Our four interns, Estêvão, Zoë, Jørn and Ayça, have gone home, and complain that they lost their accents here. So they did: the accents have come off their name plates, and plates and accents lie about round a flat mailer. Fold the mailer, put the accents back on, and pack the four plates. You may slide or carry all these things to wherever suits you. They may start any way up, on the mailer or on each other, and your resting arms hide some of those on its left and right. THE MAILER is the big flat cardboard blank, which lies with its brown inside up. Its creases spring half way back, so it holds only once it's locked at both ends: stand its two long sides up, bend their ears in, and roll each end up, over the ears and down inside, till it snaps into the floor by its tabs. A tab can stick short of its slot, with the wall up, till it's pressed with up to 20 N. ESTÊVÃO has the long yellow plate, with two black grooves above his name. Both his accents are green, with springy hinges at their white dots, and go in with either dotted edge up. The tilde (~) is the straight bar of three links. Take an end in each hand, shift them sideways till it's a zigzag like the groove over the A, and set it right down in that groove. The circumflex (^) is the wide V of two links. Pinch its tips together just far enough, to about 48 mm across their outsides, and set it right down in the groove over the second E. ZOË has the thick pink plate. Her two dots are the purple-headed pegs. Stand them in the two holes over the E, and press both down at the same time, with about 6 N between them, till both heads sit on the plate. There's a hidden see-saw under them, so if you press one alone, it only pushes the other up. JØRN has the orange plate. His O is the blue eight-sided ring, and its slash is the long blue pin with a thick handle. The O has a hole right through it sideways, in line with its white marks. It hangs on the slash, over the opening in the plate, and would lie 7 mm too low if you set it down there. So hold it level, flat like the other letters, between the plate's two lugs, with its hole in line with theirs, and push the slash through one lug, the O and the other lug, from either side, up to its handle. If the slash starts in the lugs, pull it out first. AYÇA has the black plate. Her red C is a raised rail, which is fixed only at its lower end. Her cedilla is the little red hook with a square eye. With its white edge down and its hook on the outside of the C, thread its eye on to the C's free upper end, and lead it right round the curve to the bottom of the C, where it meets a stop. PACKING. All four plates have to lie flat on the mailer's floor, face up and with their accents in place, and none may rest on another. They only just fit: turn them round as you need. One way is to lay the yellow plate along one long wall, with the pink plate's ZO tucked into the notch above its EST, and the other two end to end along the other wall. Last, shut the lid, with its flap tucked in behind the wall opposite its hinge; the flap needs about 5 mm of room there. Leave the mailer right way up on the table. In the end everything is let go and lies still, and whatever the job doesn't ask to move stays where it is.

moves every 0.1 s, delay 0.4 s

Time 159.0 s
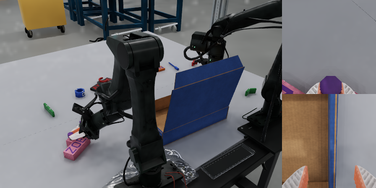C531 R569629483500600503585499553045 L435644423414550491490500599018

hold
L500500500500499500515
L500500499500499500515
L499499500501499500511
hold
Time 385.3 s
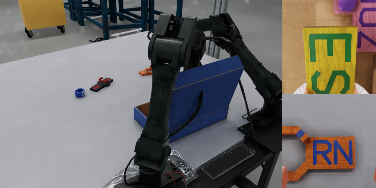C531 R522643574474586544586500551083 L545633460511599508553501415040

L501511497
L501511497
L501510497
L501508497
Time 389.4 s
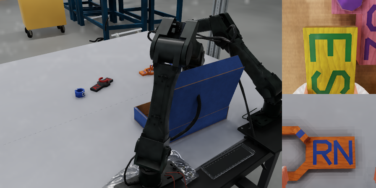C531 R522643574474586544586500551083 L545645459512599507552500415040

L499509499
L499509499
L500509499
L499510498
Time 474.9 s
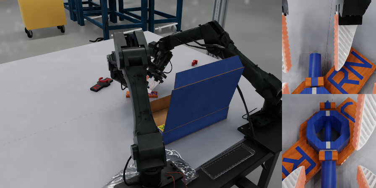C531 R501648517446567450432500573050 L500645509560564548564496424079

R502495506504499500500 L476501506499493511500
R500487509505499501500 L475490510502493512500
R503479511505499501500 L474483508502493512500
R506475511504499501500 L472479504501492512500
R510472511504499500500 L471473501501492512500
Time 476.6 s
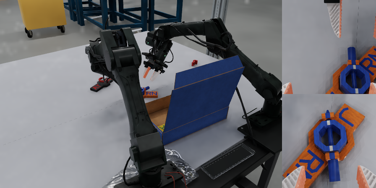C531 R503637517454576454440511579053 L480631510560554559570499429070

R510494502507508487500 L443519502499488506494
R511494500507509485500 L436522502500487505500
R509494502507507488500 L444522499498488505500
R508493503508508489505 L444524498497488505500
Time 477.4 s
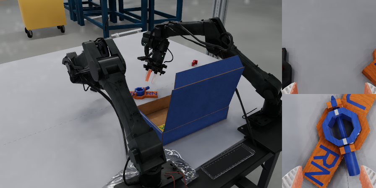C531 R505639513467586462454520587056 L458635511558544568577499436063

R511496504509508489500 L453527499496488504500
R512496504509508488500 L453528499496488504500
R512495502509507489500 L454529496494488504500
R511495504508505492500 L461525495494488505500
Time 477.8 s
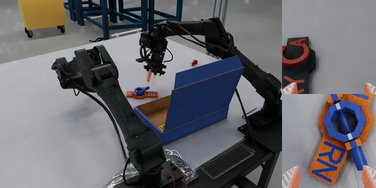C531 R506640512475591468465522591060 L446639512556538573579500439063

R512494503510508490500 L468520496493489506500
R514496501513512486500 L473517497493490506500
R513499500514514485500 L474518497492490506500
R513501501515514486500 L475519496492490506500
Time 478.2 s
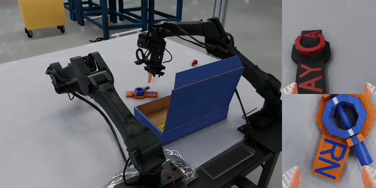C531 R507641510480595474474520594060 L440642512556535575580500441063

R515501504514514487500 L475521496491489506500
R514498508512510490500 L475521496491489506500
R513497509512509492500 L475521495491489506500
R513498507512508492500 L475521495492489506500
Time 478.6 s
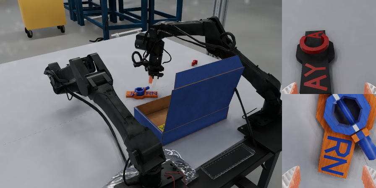C531 R508642507488598484487515598060 L439641513556534576580500440063

R512499506512507492500 L475522495492489506500
R511497506510505494500 L475522495491489506500
R510495508508503495500 L476523494490489505500
R510492510507501496500 L476523494490490505500
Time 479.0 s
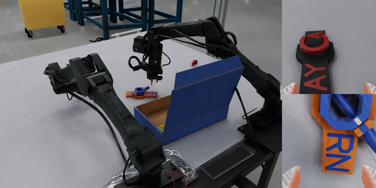C531 R509643507493599490497510600060 L439641513556534576580500440063

R509491509506500497500 L476523494490490505500
R509491509506499497500 L475522495491490506500
R509491508506499497500 L475521496492490507500
R509491508506499497500 L475520496492490507500
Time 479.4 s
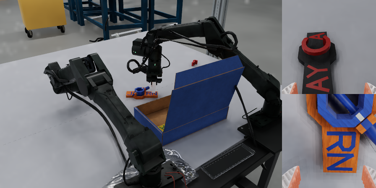C531 R510645506497600495503505600060 L439641513556534576580500441063

R508491508505499497500 L476520496493490507500
R508492508505499497500 L477519497493490508500
R508492508505498498500 L478519496492490507500
R508492508505498498500 L478520496492490506500
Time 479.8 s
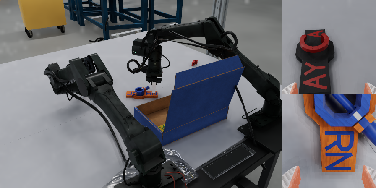C531 R510645507497600496504504600060 L439642512556534576581499441063

R508492507505498497500 L479520496492490506500
R508492507505498497500 L479520496492490506500
R508492508505498498500 L479521495491490506500
R508492508505498497500 L479521495491490506500
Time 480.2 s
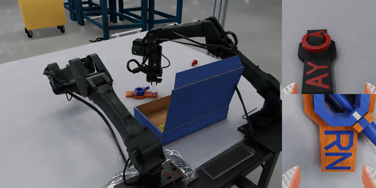C531 R510645507497600496504504600060 L438642513556534576581500441063

R508492508505498497500 L479521495491490506500
R508492507505498498500 L479521495491490506500
R508491508505498498500 L479521495491490506500
R508492507505498497500 L479521495491490506500
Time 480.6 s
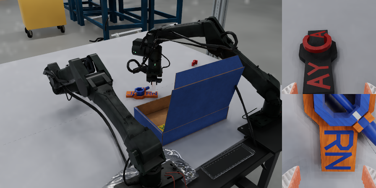C531 R510645507497600496504504600060 L438641513555533576581500441063

R508492508505498497500 L481519495492491505500
R508492508505498497500 L486517496493493504500
R508492508505498498500 L491513499494495504500
R507492508505498498500 L494512500495496504500
R508492508505498497500 L494510501496496504500
R508492508505498497500 L495510501496496504500
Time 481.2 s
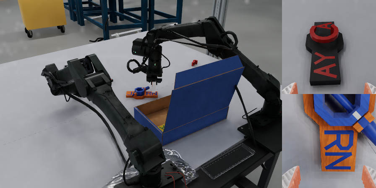C531 R510645507497600496504504600060 L435644511551537578583500445063

R508492508505498497500 L495509501496497504500
R507492508505498498500 L495509501496497504500
R507492508505498498500 L495508501497497504500
R506492507505498498500 L494507502498497504500
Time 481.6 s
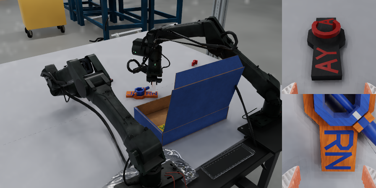C531 R510645507497600496504504600060 L434644511551538577584499446063

R507492506504499498500 L494507502497497504500
R506492506504499498500 L495507502497497504500
R506492505503498498500 L494507502497497504500
R505492505503498499500 L494507502497497504500
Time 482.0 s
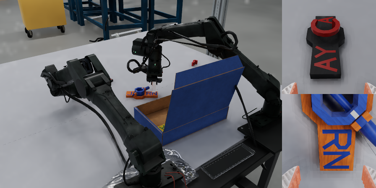C531 R510644507497600497504503600060 L435645511551538577584499446063

R504492506504498499500 L494507502497497504500
R504492506504498499500 L494507502497497504500
R505492505503498499500 L494507502497497504500
R505492505503498499500 L495506502498497504500
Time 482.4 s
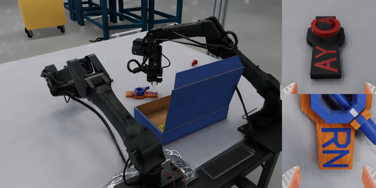C531 R510644507498600497504503600060 L435645511551538577584499446063

R505492505503498499500 L496504502499498503500
R505492505503498499500 L498502502
R505492505503499499500
R504494505503499499500
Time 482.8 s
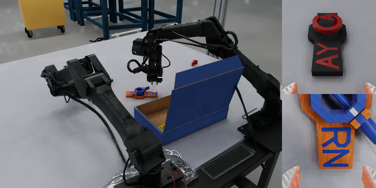C531 R511644507498600497504503600060 L434646511548541577585499447063

R504497504
R504501503
R504503503
R505507503
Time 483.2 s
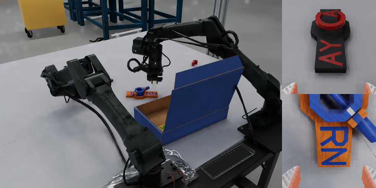C531 R510643508497600499504501600060 L433647511547542577585499448063

R506511503
R505514504
R504514504
R505515503
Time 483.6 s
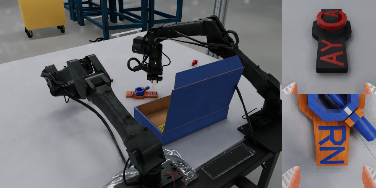C531 R511643508498600499504501600060 L433647511547542578586500448063

R505516503
R505512503
R505511503
R504513503
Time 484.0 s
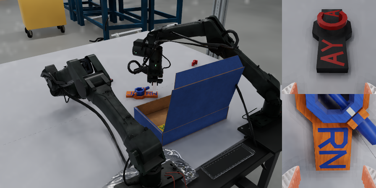C531 R511646508498600500504500600060 L433647511547542578586500448063

R505515503
R505515503
R506517502500499497500
R506518502500499497500
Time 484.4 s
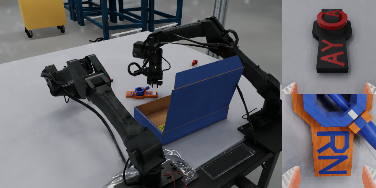C531 R511648508497600500504500600060 L433647511547542578586500448063

R506516502500499497500
R507514502500499497500
R507513502500499497500
R506512502500499497500
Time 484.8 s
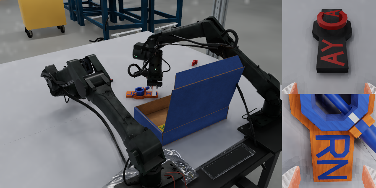C531 R510650508496600500504500600060 L433647511547542578586500448063

R505510502500499497500
R505510502500499497500
R505510502500499497500
R505510502500499497500
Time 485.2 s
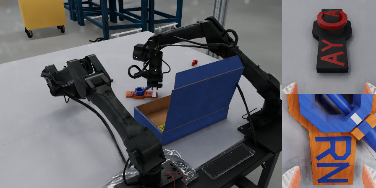C531 R511651508497600500503500600060 L433647511547542578586500448063

R505510503500499497500
R505510502
R504509501
R504510500
R504510500
R504509500
R504509500
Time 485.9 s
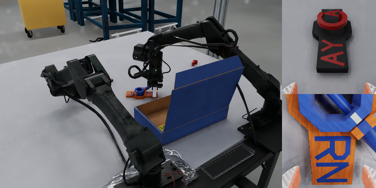C531 R511651508497600501503500600060 L433647511547542578586500448063

R504510500
R504510500
R504509500
R504510500
R505513500500499497500
R507516500500499496500
R508517500499499496500
R507516500499500496500
R505515500499500497500
R503511499
R501507499499500499500
R501507499
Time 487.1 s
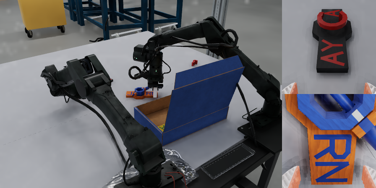C531 R511652508498600501502499600060 L433647511547542578586500448063

R501507499
R501507499
R502507500
R502507500
R501507499
R501507499
R501507499
R501507500
R502507500
R501507500
R501507499
R501507499
R503512500499501498500
R505516501498501497500
R506519500498501496500
R506519500498501496500
R506518500498501496500
R505515500499501497500
R502508499499500499500
R499502499500500500500
R500502499
hold
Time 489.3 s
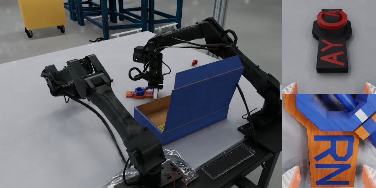C531 R512653508499600500502500600060 L433647511547542578586500448063

R500502500
R500502500
R500502500
R501502501
R501502501
R501502500
R500502500
R501502500
R501502501
R501502501
R500502500
R501502501500500500492
R501502502500501500492
R501502501500500500484
R501502500500500499484
R501502500500500499484
R501502501500500500490
R501498501500500500491
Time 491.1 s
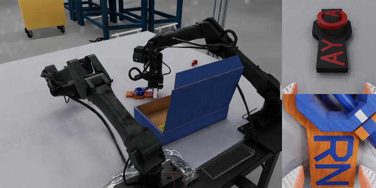C531 R512653508499600500502500600046 L433647511547542578586500448063

R501495500500500499492
R501486499
R499478499
R501467488501495502490
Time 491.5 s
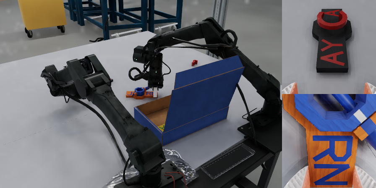C531 R512653508499600500502500600039 L433647511547542578586500448063

R505458476501490503490
R510450462501485504490
R511447454501482504490
R512459454501482503490
R514472457500483501490
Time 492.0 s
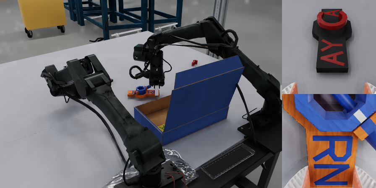C531 R514649506502600499500501600039 L433647511547542578586500448063

R515483462500485500490
R515489462500485500490
R514490463500485501490
R511490465500486502490
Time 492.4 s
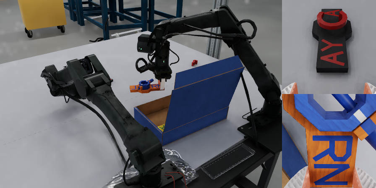C531 R518634492499600500483499599039 L433647511547542578586500448063

R508492474500489502490
R506493479500491502490
R506495482500493502490
R505495482500493502490
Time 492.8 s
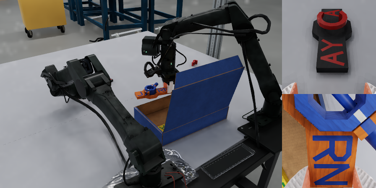C531 R523631480501600500468501595039 L433647511547542578586500448063

R504494484500494502490
R503494487500494502490
R503495489500495502490
R503495489500495502490
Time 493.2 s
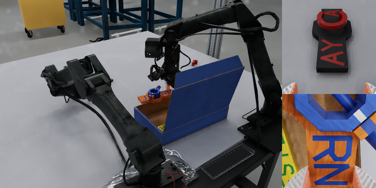C531 R526630472501600500459501591039 L433647511547542578586500448063

R503495489500496501490
R502495489500496501490
R502496492500497502490
R502496495
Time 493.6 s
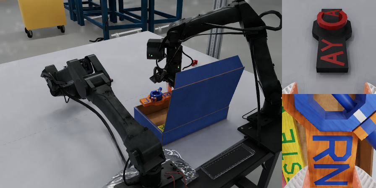C531 R527630469500600500455501589039 L433647511547542578586500448063

R501495497
R500495497
R500496497
R500496497
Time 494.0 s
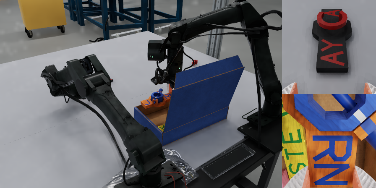C531 R528630467500600500453501588039 L433647511547542578586500448063

R500496497
R500496497
R500496497
R500496498
R500498498
R500498498
R500498498
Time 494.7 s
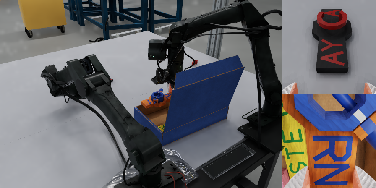C531 R528629467500600500453500588039 L433647511547542578586500448063

R500498498
R499498498
R499498498
R500498498
R500498498
R500498498
R500498499
R500500499
R500501499
R500505500
R501508500500500500490
R502511501
R502511501
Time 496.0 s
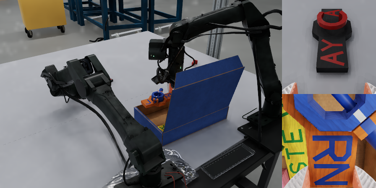C531 R528629467499600500452500588039 L433647511547542578586500448063

R502509501
R502508502500500498490
R502509502
R501509502
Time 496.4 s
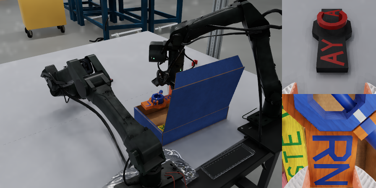C531 R528632467498600500452499588039 L433647511547542578586500448063

R502511502
R502512502
R503512502
R503511502
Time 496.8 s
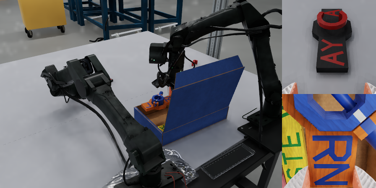C531 R528633467498600500452499588039 L433647511547542578586500448063

R502509502
R502508502
R502508502
R502508502
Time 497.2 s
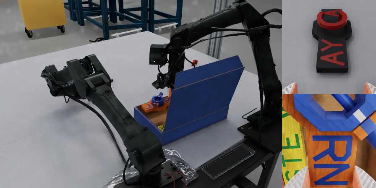C531 R528634467498600500452499588039 L433647511547542578586500448063

R502508502
R502508502
R502508502
R502507502
R501507501
R501505501
R501504501
R501503501
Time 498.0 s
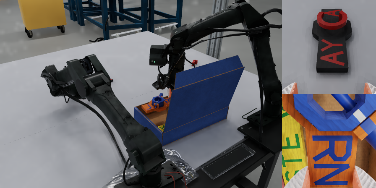C531 R528635467499600500452499588039 L433647511547542578586500448063

R500503500
R500503500
R500503501
R501503501
R500503501
R500503500
R500503500
R500503501
R500508501
R500512500
R502516500
R503517500
R502517501
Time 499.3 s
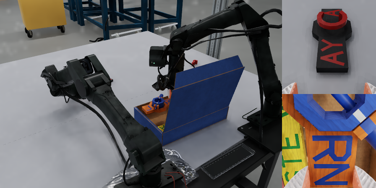C531 R528636467499600500452499588039 L433647511547542578586500448063

R502516501
R502517501
R502516500
R502517500
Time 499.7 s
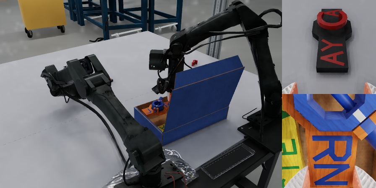C531 R528640467498600500452499588039 L433647511547542578586500448063

R502516500
R502512500
R502511501
R501511501
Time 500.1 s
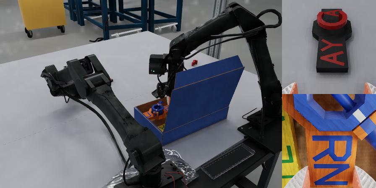C531 R528645467498600500452499588039 L433647511547542578586500448063

R502512500
R503512500
R502512500
R502512500
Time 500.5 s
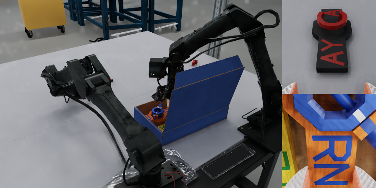C531 R528648467498600500452499588039 L433647511547542578586500448063

R502510501
R502507501
R501504500
R501503500
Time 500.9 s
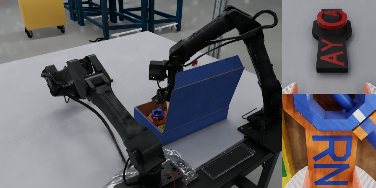C531 R528651467499600500452499588039 L433647511547542578586500448063

R501503500
R501503500
R501503501
R501503501
R501502500
R501502500
R501502500
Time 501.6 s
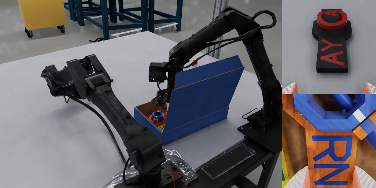C531 R528652467499600500452500588039 L433647511547542578586500448063

R501502500
R501502500
R501502500
R501502500
R501502500
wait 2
R501502500500500499518 L502500501
R501502500500500499518 L503501502
R500500500500500500511 L504502505
R499498501 L506503507
R492485502501500504500 L508505509
R485472502501500507500 L509508510
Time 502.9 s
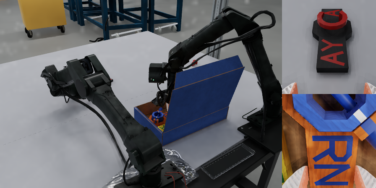C531 R528653466501600500452501587055 L433647511547542578586501448063

R485464502501500507500 L508510510
R485456502501500507500 L507511511
R489451505502502508500 L505509512
R490447509502504509500 L504505513
